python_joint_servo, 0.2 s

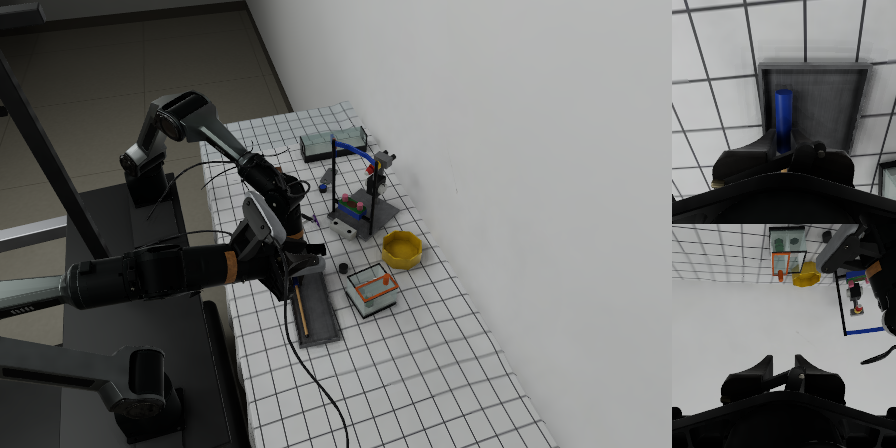R joints -1 45 -40 38 30 -38, 281 -235 290, 86 28 -43, -26 96 9, 23. L joints -56 129 -99 -7 55 44, 288 -82 24, 0 -18 -98, 100 -5 1, 12. Camera 199 -694 836, 20 67 -72, 96 -28 0
right.servo_j([-0.013, 0.782, -0.695, 0.669, 0.516, -0.656])
right.gripper.move(0.023)
left.servo_j([-0.970, 2.247, -1.721, -0.129, 0.966, 0.769])
left.gripper.move(0.012)

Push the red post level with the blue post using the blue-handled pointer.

right.gripper.move(0.024)
left.servo_j([-0.968, 2.252, -1.724, -0.128, 0.968, 0.769])
left.gripper.move(0.000)
